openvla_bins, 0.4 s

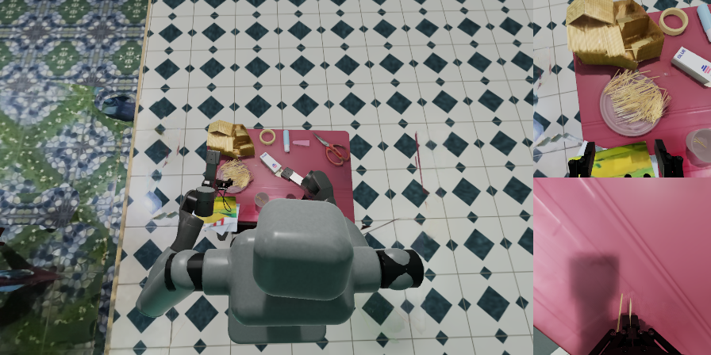R 174 104 1371, -2 33 94, 67 -70 25, 1. L -186 9 1218, 8 -26 96, 99 14 -4, 70. Camera 1344, 0 -32 -95

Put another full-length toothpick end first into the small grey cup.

95 117 96 166 86 141 0 128 128 128 128 128 128 255
